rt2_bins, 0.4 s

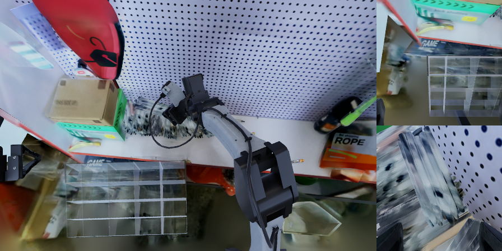R 514 17 110, 46 58 -67, 78 -62 1, 69. L 266 358 297, 45 -1 -89, 0 -100 1, 98. Camera 108 -30 706, 48 -2 -88, -5 -100 0

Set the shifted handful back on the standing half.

0 135 136 123 130 127 135 74 128 128 128 128 128 128 0
